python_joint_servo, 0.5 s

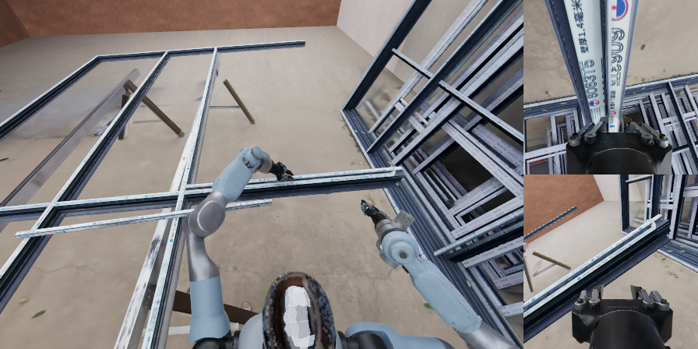R joints -86 5 88 131 145 -15 69, 495 -379 910, 89 -11 -45, -32 -86 -41, 49. L joints 119 81 -77 -44 90 -7 -58, 710 -83 862, 25 -70 -66, 96 8 28, 22. Camera -65 56 1669, 70 2 -71, 0 -100 -2
right.servo_j([-1.506, 0.086, 1.531, 2.281, 2.531, -0.268, 1.208])
right.gripper.move(0.049)
left.servo_j([2.072, 1.411, -1.348, -0.768, 1.566, -0.124, -1.006])
left.gripper.move(0.022)

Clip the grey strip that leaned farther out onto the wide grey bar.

right.gripper.move(0.050)
left.servo_j([2.078, 1.401, -1.403, -0.752, 1.608, -0.163, -1.025])
left.gripper.move(0.038)
